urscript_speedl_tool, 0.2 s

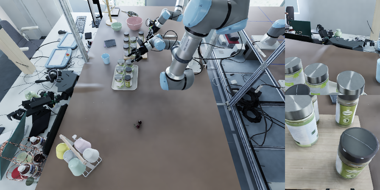R 41 948 1412, -58 81 -1, -6 -2 100, 36. L -124 874 999, -84 42 -35, -38 0 92, 79. Camera 1018, -1 82 57, 100 1 0

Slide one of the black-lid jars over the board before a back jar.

speedl(in_tool([-0.004, 0.016, -0.008, 0.01, 0.03, 0.01]), a=5) # right
rq_move(151) # right
speedl(in_tool([0.000, 0.000, 0.000, 0.00, 0.00, 0.00]), a=5) # left
rq_move(26) # left
